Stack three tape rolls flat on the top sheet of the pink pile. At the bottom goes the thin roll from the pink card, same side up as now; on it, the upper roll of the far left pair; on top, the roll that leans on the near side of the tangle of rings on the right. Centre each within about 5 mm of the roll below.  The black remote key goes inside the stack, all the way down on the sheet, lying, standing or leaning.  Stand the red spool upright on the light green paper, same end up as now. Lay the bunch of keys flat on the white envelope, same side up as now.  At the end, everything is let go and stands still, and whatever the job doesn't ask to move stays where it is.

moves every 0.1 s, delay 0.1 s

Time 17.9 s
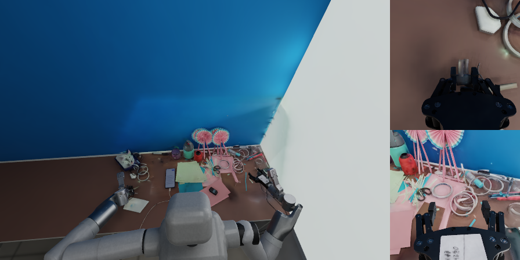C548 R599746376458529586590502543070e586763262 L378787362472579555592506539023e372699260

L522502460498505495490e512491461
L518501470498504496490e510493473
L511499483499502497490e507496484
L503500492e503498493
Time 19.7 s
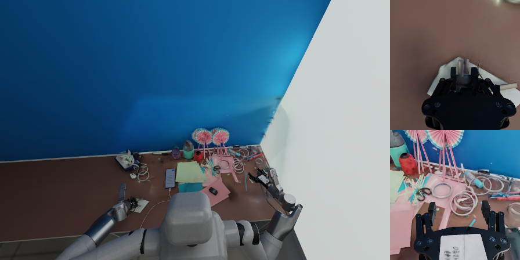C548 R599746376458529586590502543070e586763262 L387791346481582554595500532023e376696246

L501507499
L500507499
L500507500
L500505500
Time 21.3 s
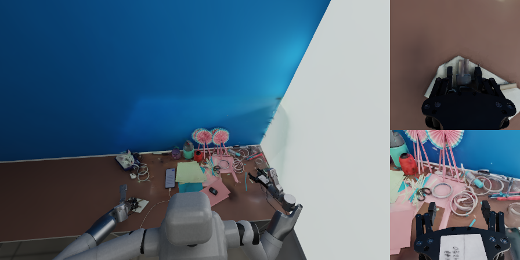C548 R599746376458529586590502543070e586763262 L387795346482582554595500532035e375696248

hold
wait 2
L500496500
L500492500
L500481500
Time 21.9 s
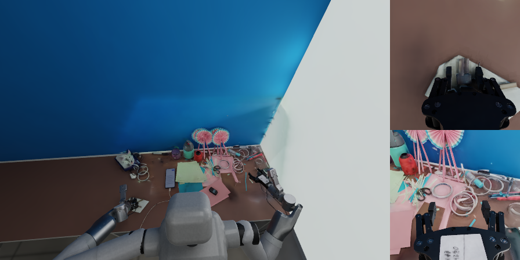C548 R599746376458529586590502543070e586763262 L387794346482582554595500531037e375696247

L499472501
L499459502501500501479
L499451503501500501479
L499467504502500501486
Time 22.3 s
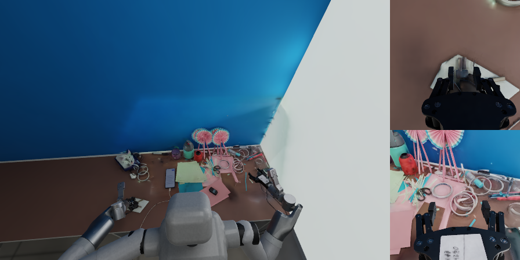C548 R599746376458529586590502543070e586763262 L388782345482583553595501531025e378695241

L498486504
L499498500
hold
hold
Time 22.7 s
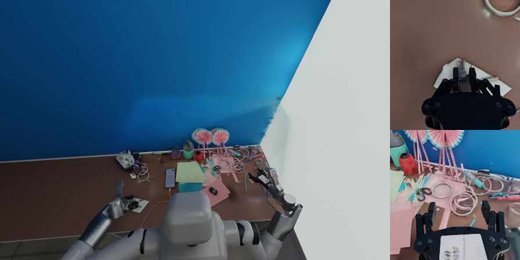C548 R599746376458529586590502543070e586763262 L387777346481582554595501531017e379695238

hold
R498500501e500500501
R494501505500498501500e501501504
R486502510500496502500e502502509
R479502516500494503500e503502514
R472502520500491503500e504502519
R465502523499490503500e505502524
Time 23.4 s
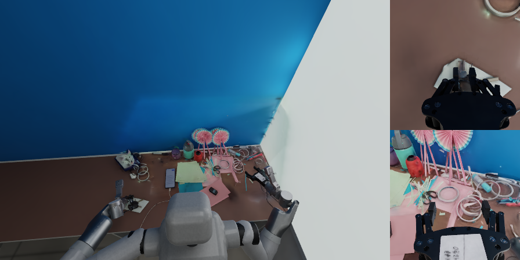C548 R593747381451527583587505549070e587764266 L387777346481582554595501531017e380695238

R458502526499488503500e505502527
R453502527499486502500e506500530
R449502526499485501500e507499533
R444502525498484500500e506497535
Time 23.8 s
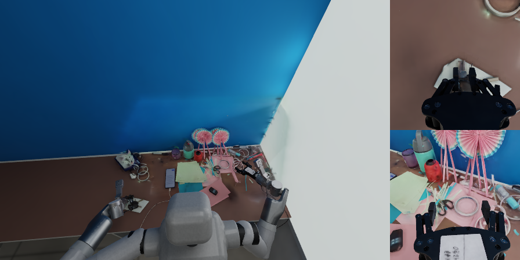C548 R575749391437527573577509563070e589764277 L387777346481582554595501531017e380695238

R441503523497484499500e507495537
R441504520496483497500e507492538
R442507516496483495500e508489539
R445509513496484493500e508486538
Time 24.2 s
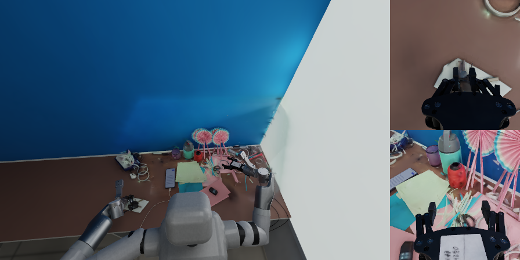C548 R552751399423532555560511579070e591762291 L387777346481582554595501531017e380695238

R449513510495484490500e508484538
R455517508495485488500e508481538
R462519505495487487500e508478535
R472523503495489485500e508476532
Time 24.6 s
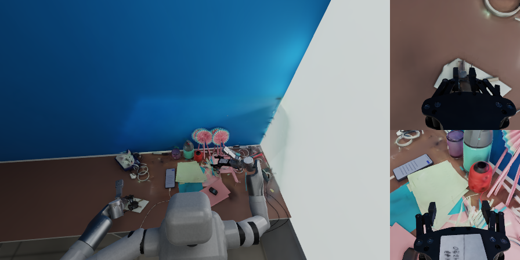C548 R532757402418546534543510589070e594755306 L387777346481582554595501531017e380695238

R482526503495490483500e508474531
R492528504494491482500e508473529
R502529504494493482500e508472526
R512528505495496482500e508472521
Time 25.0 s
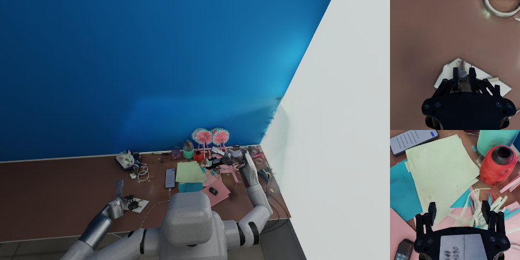C548 R525768403428567519533509594070e597745318 L387777346481582554595501531017e380695238

R521527505496498481500e508472518
R527524506496499481500e508472516
R533521507497500482500e507473514
R537518507497501483500e506475511
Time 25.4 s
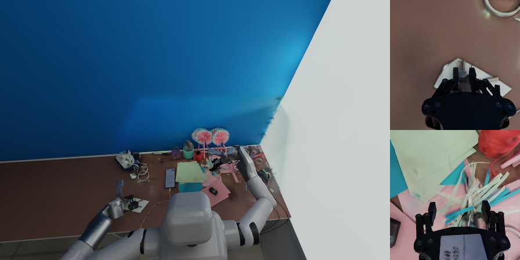C548 R533779405447584512532506595070e600734325 L387777346481582554595501531017e380695238

R539515507497502484500e506477508
R538511506498502486500e505479507
R537508505498503488500e505482504
R533506504498503490500e504485503
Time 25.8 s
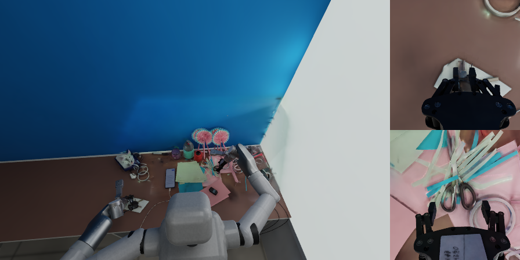C548 R548785407466594510535503594070e602726328 L387777346481582554595501531017e380695238

R527504504499503492500e503488502
R521502503499502494500e503491501
R513501502500501496500e502494501
R506500501e501497500
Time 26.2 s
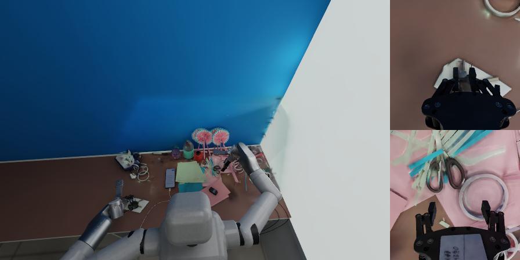C548 R558787408476597509538501593070e603721329 L387777346481582554595501531017e380695238

hold
hold
hold
hold
R500502500500500500460
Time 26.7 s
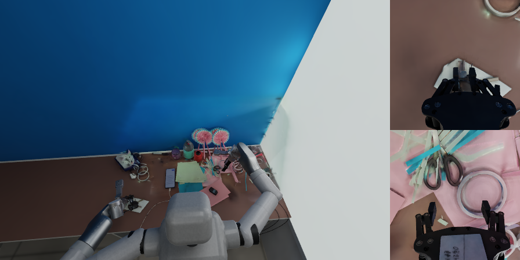C548 R559787408477597509538500592070e604721329 L387777346481582554595501531017e380695238

R500504500500500500460
R500506500499500500460
R500507500499500500476e500492503
R499508500499500500488e501490503
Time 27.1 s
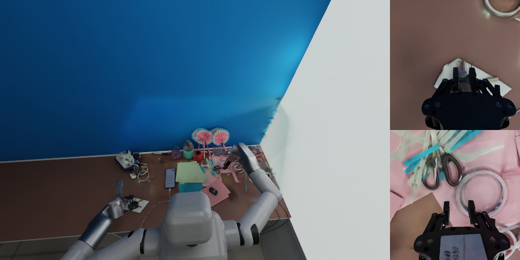C548 R558788408477597509538500592024e603721329 L387777346481582554595501531017e380695238

R503506501
R502506501
R499506500
R498507500
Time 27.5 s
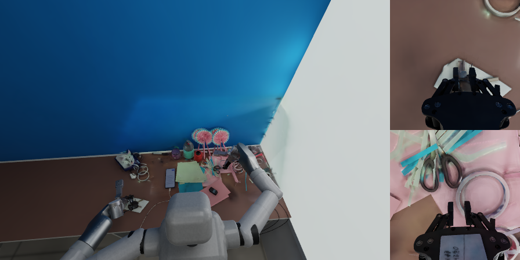C548 R559791409477597509538500592017e603719330 L387777346481582554595501531017e380695238

R498506500e500495502
R498505500e500493502
R501504501
R501504501
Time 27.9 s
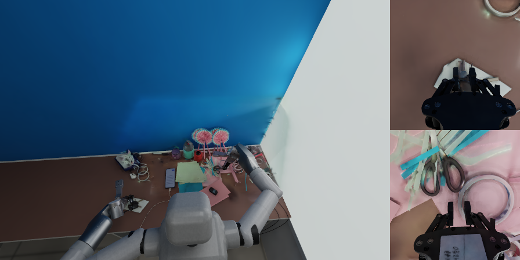C548 R558793409477597509538501592017e603718331 L387777346481582554595501531017e380695238

R499505500
R498506500
R498506500
R498505500e499495502
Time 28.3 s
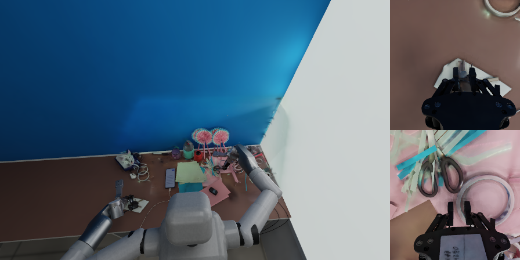C548 R558794409477597509538500592017e603718331 L387777346481582554595501531017e380695238

R498505500e499495502
R501504501
R500503501500500500484
R499502500500500500484
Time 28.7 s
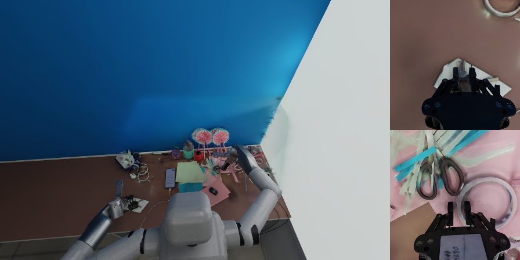C548 R558796409477597509538501592012e602717332 L387777346481582554595501531017e380695238

R499502499500500500492
R499502499500500500494
R499501499500500500494
R500501499500500500494
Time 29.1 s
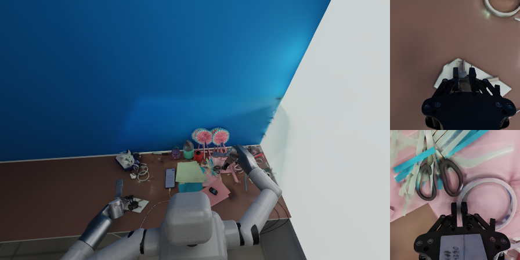C548 R557796409477597509538500592007e602717331 L387777346481582554595501531017e380695238

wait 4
R500496499
R500491499
R500480501
R500470503
R500478504
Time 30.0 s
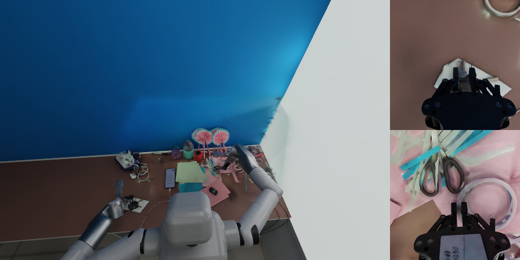C548 R557792408477597508538501592007e603716331 L387777346481582554595501531017e380695238

R501491504
R501498502
R501498502
R501498502
R501498502
R500498501
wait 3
R497498500e500498501
R489494499502498500494e501494500
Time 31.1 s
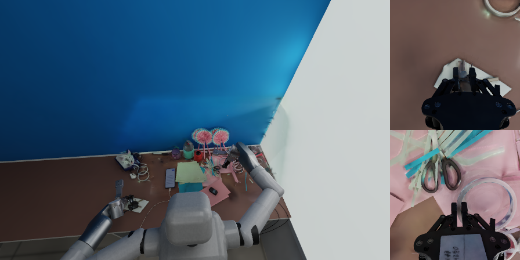C548 R557788409477597509538500592007e604713331 L387777346481582554595501531017e380695238

R477491496505495501494e503489499
R467489489507493501494e506484497
R463489479507492501494e507480496
R462491467505492501494e508477494
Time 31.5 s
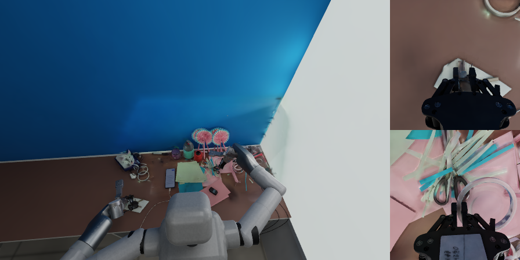C548 R547784406475596515532494594007e605709331 L387777346481582554595501531017e380695238

R465496456503493500494e509476492
R469500445501494500494e509476491
R476503436499495500494e509476489
R485506431497497499494e509478487
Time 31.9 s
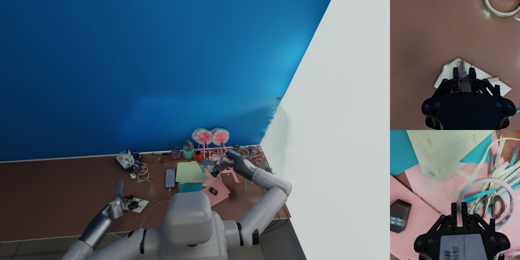C548 R533783387472595516525491596007e609700327 L387777346481582554595501531017e380695238

R491507430495498498494e508481487
R496506434494499498494e507485488
R499504442495499498494e506488489
R501503455496500498494e505491491
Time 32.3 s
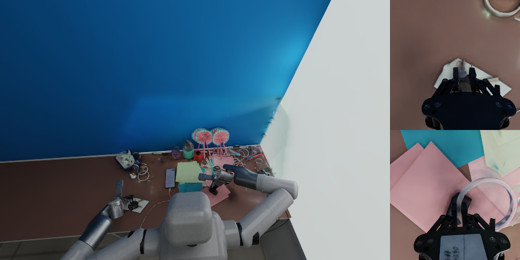C548 R529786361474596509523497597007e612693323 L387777346481582554595501531017e380695238

R501501472497500499494e503495495
R501500489e501498498
R501500498
hold
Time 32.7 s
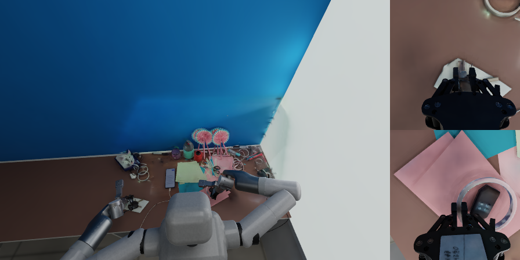C548 R530786351475597506523500597007e613691320 L387777346481582554595501531017e380695238

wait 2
R502504500
R503507501
R504508501
R504507501
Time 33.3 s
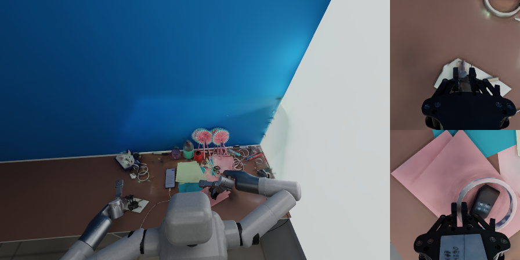C548 R530788351475597506523500597007e613691320 L387777346481582554595501531017e380695238

R504506501
R504506501
R503505501
R502505500
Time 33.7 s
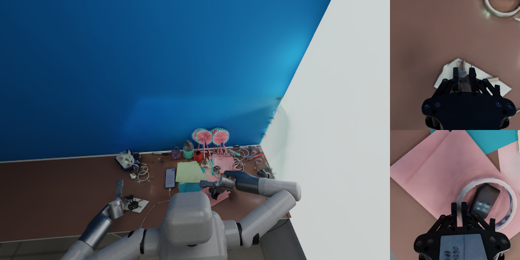C548 R532790352475597506523500597007e613691320 L387777346481582554595501531017e380695238

R501505500
R501506500
R500506500
R500506500
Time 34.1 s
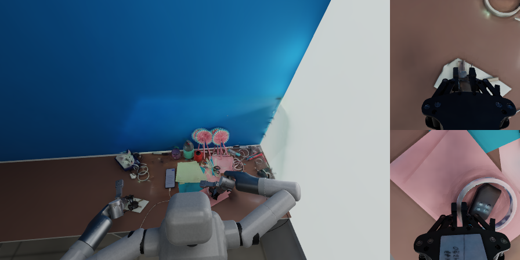C548 R532791352475597506523500597007e613692320 L387777346481582554595501531017e380695238

R500505500e501507499
R501506500e502507499
R500506499
R500506500
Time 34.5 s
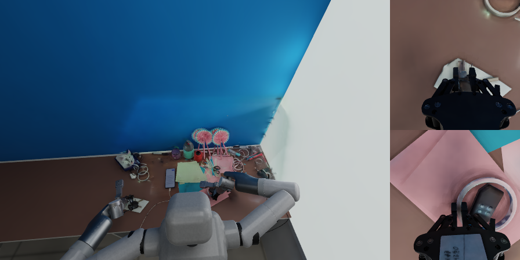C548 R532793352475597506523500597007e613694321 L387777346481582554595501531017e380695238

R500506500
R500504500
R501502499
hold
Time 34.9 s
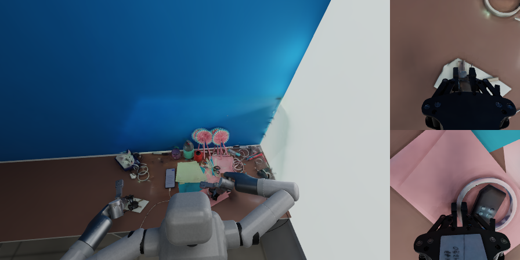C548 R532795352475597506523500597007e613694321 L387777346481582554595501531017e380695238

hold
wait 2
R500500500501500500514
R500500500501500500510
R500501499500500500507
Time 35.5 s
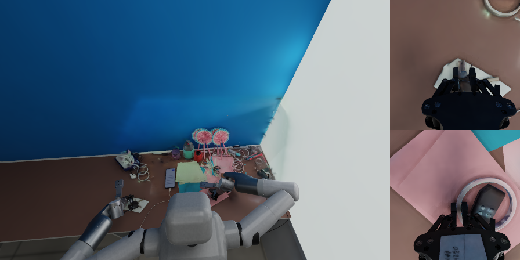C548 R532795352475597507523499597012e613695321 L387777346481582554595501531017e380695238

hold
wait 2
R500496501
R500492501
R499481501
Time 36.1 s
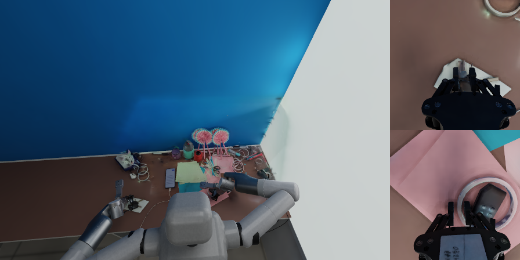C548 R532794352475597506523500597016e614694321 L387777346481582554595501531017e380695238

R499472501
R498460502
R499452502
R498468504
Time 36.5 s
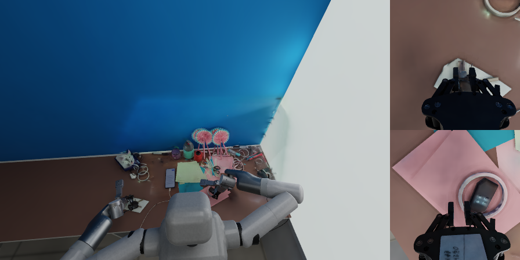C548 R532783351475597505523501597016e615691318 L387777346481582554595501531017e380695238

R499488504
hold
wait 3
R504501514502503502500e502503496
R520506551509509505500e508510488
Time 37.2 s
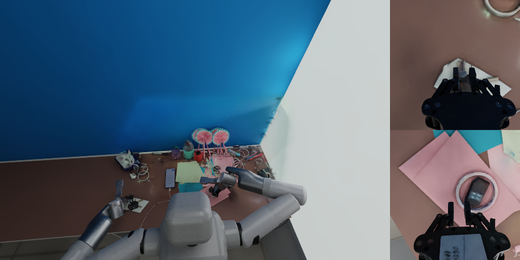C548 R532777353474596507524499597016e617690314 L387777346481582554595501531017e380695238

R551514587516517506500e513517478
R590522598519521503500e516521469
R618528581518520498500e515520466
R621529551513517494500e512516468
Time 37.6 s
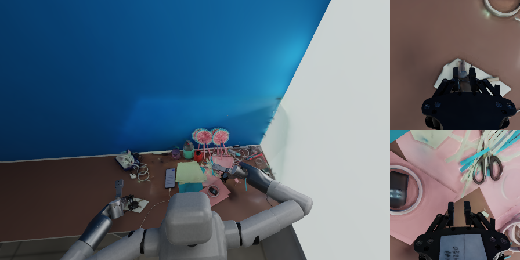C548 R556782387473589536543477587016e621695307 L387777346481582554595501531017e380695238

R587522521506511494500e507509478
R538510505502505497500e503503491
R508502501
hold
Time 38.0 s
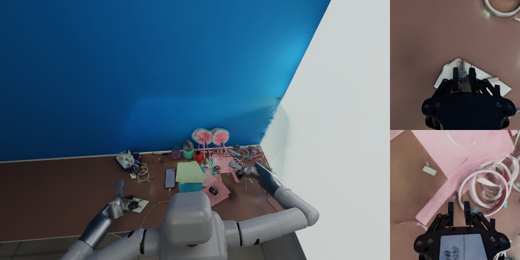C548 R584789396484587547552467579016e624699299 L387777346481582554595501531017e380695238

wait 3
L500500502e500500501
L500501507501501499500e498501504
L499502514502503499500e496503508
L498503521504505499500e494504512
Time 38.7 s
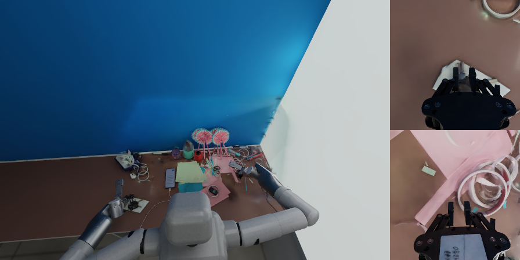C548 R584789396484587547552467579016e624699299 L387777348483582555595500530017e379695240

L498504526504507498500e492504516
L498505531504509498500e491505521
L499505535504511499500e490507525
L501507538505512498500e490507528
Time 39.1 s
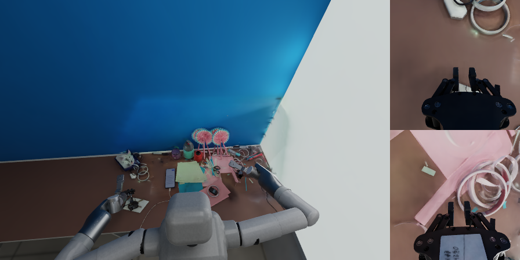C548 R584789396484587547552467579016e624699299 L387778359492578562598496518017e376697246

L503508540504514498500e490507532
L504508539503515499500e491507535
L506508540503517500500e493506538
L507509538502518500500e494506540
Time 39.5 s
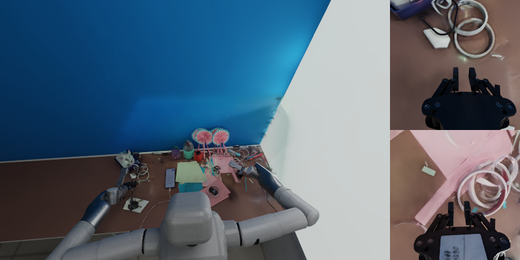C548 R584789396484587547552467579016e624699299 L389781375508574567600493496017e372700259

L509511536501519501500e497506542
L510511532500520501500e499505543
L511511528498520502500e502503544
L509509526496520503500e504502545
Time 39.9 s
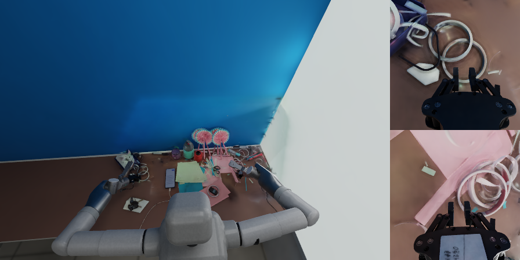C548 R584789396484587547552467579016e624699299 L394785388526574562594494467017e371702276

L510508522495520504500e507501545
L507509518494519504500e510500543
L505507513493519505500e512499542
L503505510492518506500e514498540
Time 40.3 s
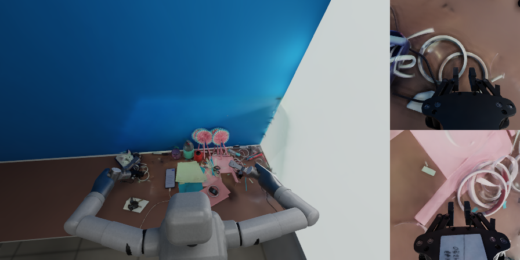C548 R584789396484587547552467579016e624699299 L398788395539580546581494441017e374702293

L501502508491516506500e515498537
L499499506491514506500e517497535
L498496504491513506500e517496531
L497494502491511506500e517496528
